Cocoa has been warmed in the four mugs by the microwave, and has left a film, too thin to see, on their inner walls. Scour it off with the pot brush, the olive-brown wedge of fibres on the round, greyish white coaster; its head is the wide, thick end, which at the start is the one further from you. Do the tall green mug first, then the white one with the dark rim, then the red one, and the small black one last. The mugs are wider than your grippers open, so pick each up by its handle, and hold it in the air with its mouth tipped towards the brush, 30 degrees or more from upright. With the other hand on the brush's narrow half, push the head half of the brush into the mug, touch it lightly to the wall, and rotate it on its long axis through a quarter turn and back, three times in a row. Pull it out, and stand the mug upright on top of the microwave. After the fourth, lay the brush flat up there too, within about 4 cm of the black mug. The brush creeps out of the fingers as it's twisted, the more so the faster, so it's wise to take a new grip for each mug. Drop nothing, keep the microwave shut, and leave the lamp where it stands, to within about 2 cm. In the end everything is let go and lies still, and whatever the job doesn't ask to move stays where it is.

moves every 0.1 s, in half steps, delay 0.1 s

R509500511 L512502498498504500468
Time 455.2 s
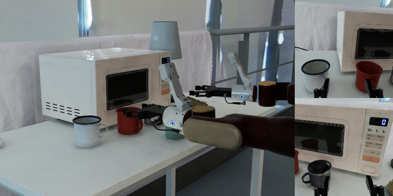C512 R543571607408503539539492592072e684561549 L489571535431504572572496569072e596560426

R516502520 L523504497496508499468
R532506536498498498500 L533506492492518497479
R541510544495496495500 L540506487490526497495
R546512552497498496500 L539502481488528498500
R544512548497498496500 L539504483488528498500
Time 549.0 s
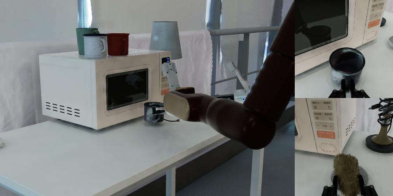C512 R555588644408518535536502593041e688544589 L509587589470534589595505530009e558557449

R494452453500490500490 L496468499497504524492
R494454451500488498490 L498470500497504524492
R495450449500488498490 L494468497495504526492
R496456455502490498490 L496470498495504522492
R496456453502488498490 L496470498497504524492
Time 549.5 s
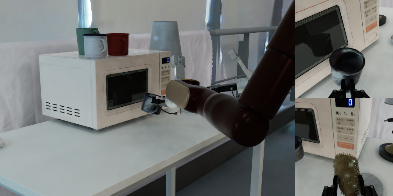C512 R553575631405519526527501596040e695537592 L508579588466531589592529525009e553555446

R495452449500488498490 L496470498496504528492
R494454455500490500490 L496472498497504524492
R494456453500490500490 L497470496497504522492
R496454451500488498490 L495468493497504526492
R496454455500488500490 L497472494497502524492
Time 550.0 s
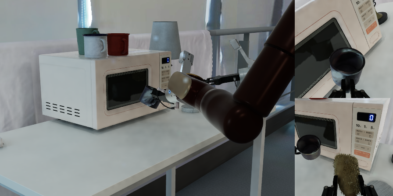C512 R552565621404521518518501598040e699533594 L507573587463527589585548521009e550552444

R494456453500488500490 L497470492497504526492
R493456445500488498490 L499466490494506531492
R495466461502492500490 L497472492497502522492
R491474461502492500490e498504498 L501472492497504522492
R488480450500490498490 L500470484494506531492
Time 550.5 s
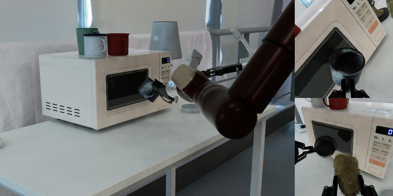C512 R551556609403522509509500600040e700529596 L506566585461522589573567516009e546548440

R484476439498490500490 L499464480493506535492
R482480439500490500490 L503464478495506536492
R476484436500488500490 L505466476495504538492
R475486442500488500490 L509472477494504533492
R483488461500492500490 L508482487497504520492
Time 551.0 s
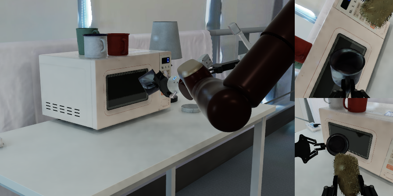C512 R547552595403524500500500600040e697532596 L507559579459514590548587508009e542543434

R482492469500494500490 L506486487498504516492
R478494471500494500490 L508486485497504520492
R477496473 L508486485498502518492
R482498480500496500490 L506488489498502514492
R490500487 L503490492499502510492
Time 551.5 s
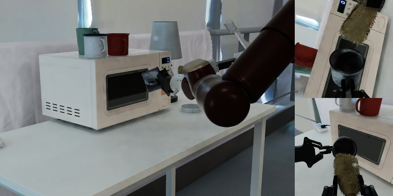C512 R542550588403524496496500600040e692535596 L509556575460511591534594504009e540540429

R489500491 L503492492499500508492
R487502492500498500490 L507492491501500508492
R485504492 L507492489501502508492
R485504494500498498490 L510498487499502508492
R485504492 L509496489499502508492
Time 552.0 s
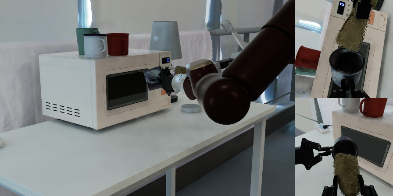C512 R539550586403524494494499600040e689537596 L510555573460509591527596503009e540538427

R491500495 L507498493
R497502496 L501498496
hold
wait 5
R484504498
R468508498
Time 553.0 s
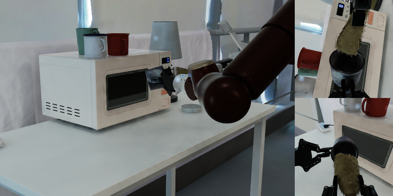C512 R537550585403525494493499600040e686539596 L511554572460508591524597502009e540537426

R452510496
R446510495
R462506495
R468504498
R468506500
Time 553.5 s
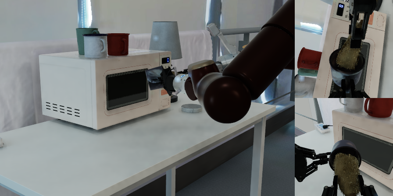C512 R526553585403525494494499600040e676544595 L511554572460508591524597502009e540537426

R470504498
R478502499
R482502502
R485502504
R485502504
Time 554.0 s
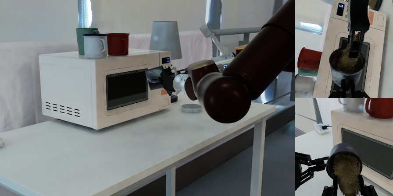C512 R521554585403525494494500600040e670545594 L511554572460508591524597502009e540537426

R485502504
R488502502
R491500507
R493500509
R495500507
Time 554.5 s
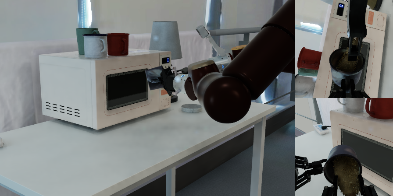C512 R518555585403525493493500600040e667545594 L511554572460508591524597502009e540537426

R499500506
R499500506
R499500506
R501500506
R501500506
R501500504
R501500504
R501500504
R499500504
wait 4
R500500502478504499490 L499498504
R500500502456510498490 L499496506
R500502502434518495490 L496492512
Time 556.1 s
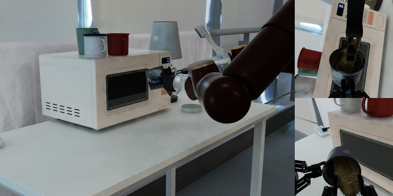C512 R517554586403524493495511599040e666547592 L511554572460508592524597502009e540537426

R500502500416522493490 L496490516
R500502500408524494490 L496490516
R500504498406524494490 L496492516
R500504498406524494490 L498496516
R500500498406524496490 L498496516
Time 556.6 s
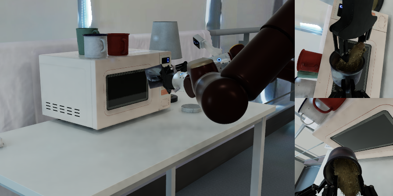C512 R517554587403525493516578560040e663557575 L510553575460508591525597502009e539538429

R499500496406524496490e464526405 L500498516
R499500496408524496490 L500502514
R499500496428518497490 L500502512
R499498496444514499490e492502481 L501500510
R497496496492502501490e516496530 L499494504
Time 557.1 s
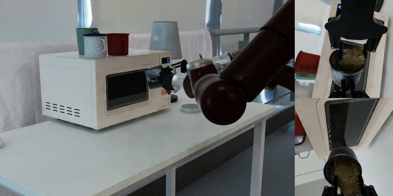C512 R518555587403524494525596485040e656562557 L510554578460508591524597502009e539539431

R497500490538488503490 L500494500
R497496490568480505490 L501492494
R497498490584476505490 L501490492
R500498488590474506490 L500490488
R499496490592474506490 L500492486
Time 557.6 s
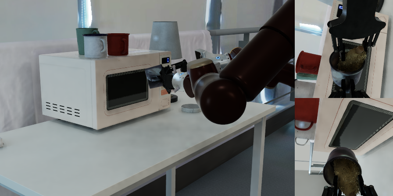C512 R517555587403524494520592534040e661559570 L510554577460508591524597502009e539539430

R499500490594474506490 L500494486
R499500490594474506490 L500496488
R499500492592476504490 L500500488
R499498496590478506490 L502502488
R499498496572480505490 L501502490
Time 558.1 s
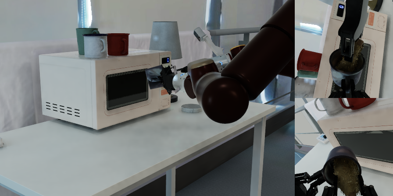C512 R517555587403524494502532595040e666550588 L511554573461508592524597502009e539537427

R499500496554484503490 L501504492
R498500498506498499490 L498500498
R498500498464508497490 L498498502
R500500498434516495490 L497494508
R500502498416522495490 L496490512
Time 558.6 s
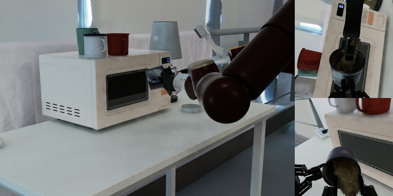C512 R517554586403524493498523597040e666547591 L511554572461508592524597502009e539537426

R500502498410524494490e485556413 L496490516
R501504496406524494490e476554402 L494492515
R500500498404524496490 L496494516
R499502496404524496490 L498498516
R498502498406524494490 L500500516
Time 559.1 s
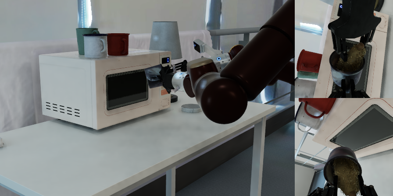C512 R517554587403524493519587545039e662559572 L510553576460508591524597502009e539538429

R499500496408522494490 L500502516
R499498496428518497490 L500500512
R499498496446514499490e496502481 L501500510
R499496494472508500490e507500507 L501498506
R497500490 L501498504
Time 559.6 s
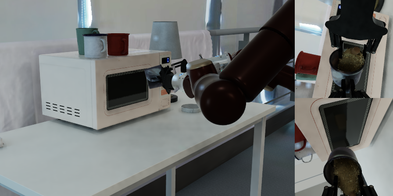C512 R518555587403524494525595479039e656562557 L510554578460508591524597502009e539539432

R498496488
R497496490
R497496490 L500496502
R497494490 L500496502
R497496492
R499498494
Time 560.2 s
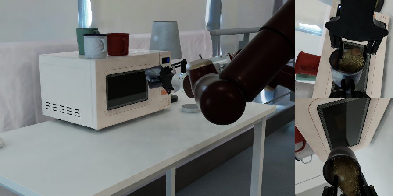C512 R517555587403524494525594478039e657562558 L510554578460508591524597502009e539539432

R499498496
hold
R498498498520494503490 L500498498
R500500498542488503490 L501494496
R502502502566482503490 L501492492
R500504502584480503490e530478583 L498492488
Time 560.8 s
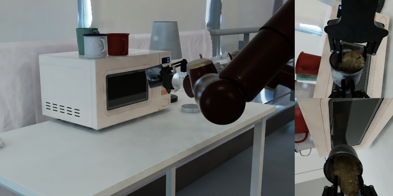C512 R517554586403523493523597501039e659561562 L510554578461508592524597502009e539539432

R500504502592478504490e531472587 L496494483
R502504498594474504490 L498496484
R502502502594476504490 L500500484
R501500504596476504490 L500502484
R502500502594476506490 L500504484
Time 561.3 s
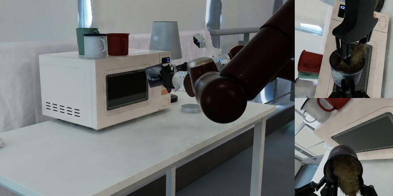C512 R517555586403524493510562578039e665554582 L510553575460508592524597502009e539538429

R501498504590478506490 L502506484
R499498504572482503490 L502510488
R499496506556486503490 L499508490
R499496506508498501490 L499504496
R499496504464510497490 L498502500
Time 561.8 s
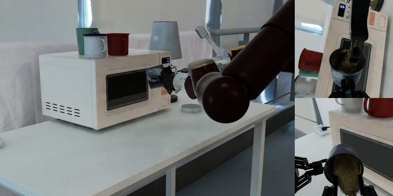C512 R517555586403524493494505600039e667545594 L511553573460507592524597502009e539537427

R499496508434518495490 L497498506
R499496508418522495490 L495494509
R500496512412526495490e487556414 L494496511
R501498510408526494490e480556403 L494498511
R501500510404528496490 L496500512
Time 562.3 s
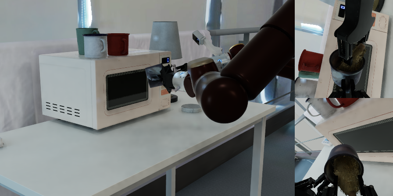C512 R517554585403525492511566574039e664554581 L510552575461508592524597502009e539538428

R502502512406528494490 L496502514
R503504510408526494490 L498506514
R501502508410524494490 L498506512
R501506506428520495490 L499506508
R501504508446516495490e496502485 L499504506
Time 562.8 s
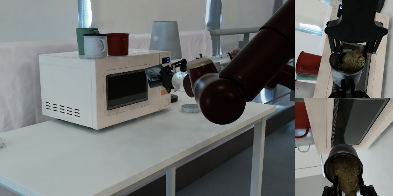C512 R517554585403524493524597496039e657562560 L510554578460508591524597502009e539539431

R501504504492502499490e518496535 L500500502
R502504502540490501490 L500496498
R502504502568484503490 L499492492
R502502502584478505490 L498492488
R502502502592476504490 L498494484
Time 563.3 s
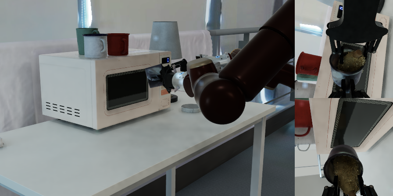C512 R517554586403523494522596517039e660560567 L510553578461508592524597502009e539539431

R502504502594476504490 L498496482
R500502498594476504490 L498500482
R502502502594478504490 L498502484
R501500504554486503490 L499502490
R499498504552486503490 L501504490
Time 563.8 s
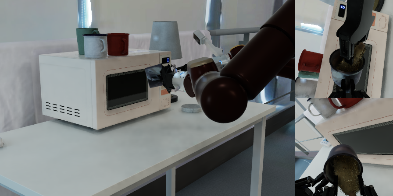C512 R517555586403524493507553585039e666552585 L510553574460508592524597502009e539537428

R499498506580482506490 L502508486
R501496506572482505490 L502510488
R501498504554486503490 L499510490
R499496506530494502490 L501506494
R499496504508498501490 L499506496
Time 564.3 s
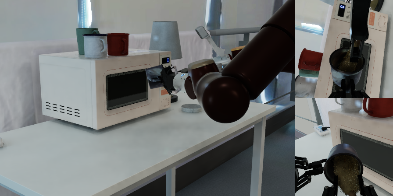C512 R517555586403524493493501600039e667544595 L511553572460507592524597502009e539537426

R497494506 L499504496
R499494506 L499504496
R499494506 L499506496
R499496506 L500506498
R499496504 L500504498
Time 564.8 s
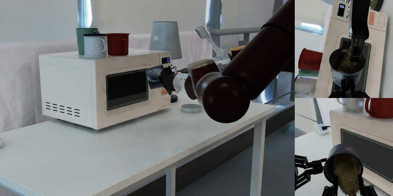C512 R517555586403524493493501600039e668544596 L511554572460507592524597502009e539537426

R499496504
R499498504
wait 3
R515500494
R528500487
R550494488
R566488492
R571486499
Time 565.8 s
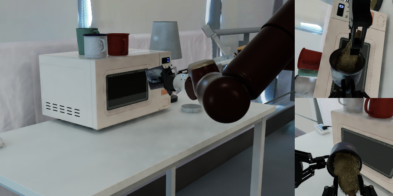C512 R526553585403524493493500600039e675541597 L511554572460508591524597502009e539537426

R571488499
R557480509500504500490 L497478506501498496492
R544470518500510500490 L494456511501498494492
R533460528500516500490 L494430528508496483492
R528456536500518502490 L493426535510494469492
